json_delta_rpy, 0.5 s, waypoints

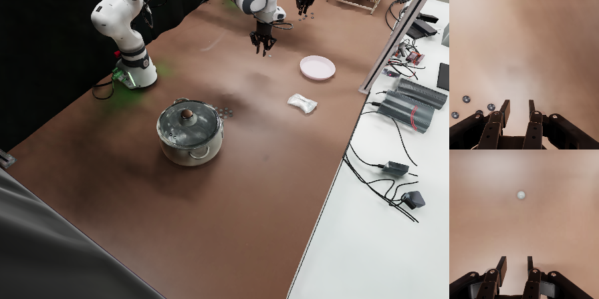R 456 -113 92, 2 2 -100, 100 -3 2, 34. L 487 389 80, -1 2 -100, -49 -87 -1, 32. Camera 857 -1143 855, -28 47 -84, 85 52 0

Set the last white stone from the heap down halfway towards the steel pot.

{"right": {"position": {"x": 7.2, "y": 112.8, "z": -40.8}, "rotation": {"roll": -1.3, "pitch": 1.4, "yaw": -0.6}}, "left": {"position": {"x": -21.1, "y": 127.1, "z": -30.7}, "rotation": {"roll": -1.3, "pitch": -0.7, "yaw": -14.2}, "grip": 0.35}}
